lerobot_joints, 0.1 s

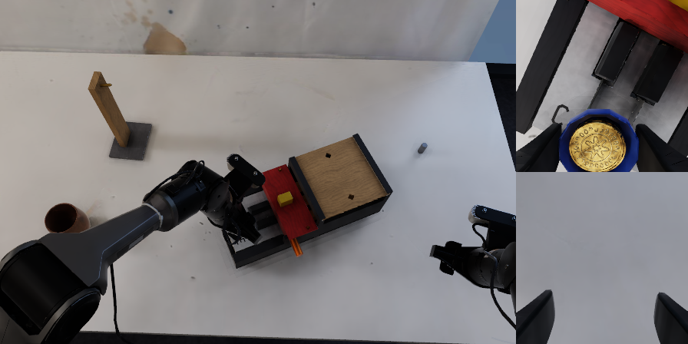R joints -24 66 -33 1 45 -3, 206 -363 119, 28 -10 -96, -31 -95 1, 70. L joints -39 102 -66 -5 46 7, 293 65 90, 13 -15 -98, -66 -75 3, 51. Camera -7 6 875, 46 2 -89, 3 -100 0
{"right_j1.pos": -24.3, "right_j2.pos": 66.4, "right_j3.pos": -32.8, "right_j4.pos": 1.3, "right_j5.pos": 44.8, "right_j6.pos": -2.6, "right_grip.pos": 70, "left_j1.pos": -39.2, "left_j2.pos": 101.8, "left_j3.pos": -65.7, "left_j4.pos": -4.8, "left_j5.pos": 45.6, "left_j6.pos": 6.8, "left_grip.pos": 51}

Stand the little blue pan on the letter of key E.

{"right_j1.pos": -24.3, "right_j2.pos": 66.4, "right_j3.pos": -32.8, "right_j4.pos": 1.3, "right_j5.pos": 44.8, "right_j6.pos": -2.6, "right_grip.pos": 70, "left_j1.pos": -39.0, "left_j2.pos": 101.9, "left_j3.pos": -65.4, "left_j4.pos": -5.9, "left_j5.pos": 45.4, "left_j6.pos": 7.6, "left_grip.pos": 43}
